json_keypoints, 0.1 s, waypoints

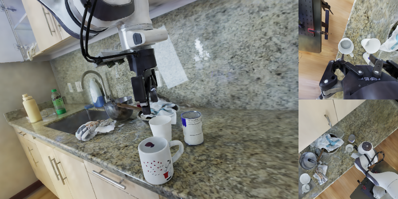R 447 -164 368, 3 1 -100, 98 17 4, 90. Camera 89 -351 499, 86 45 -25, 42 -89 -18
{"arm": {"points": [443.4, -165.4, 488.2, 393.1, -173.1, 366.3, 501.6, -154.1, 370.2]}}

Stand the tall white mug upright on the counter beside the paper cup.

{"done": true}
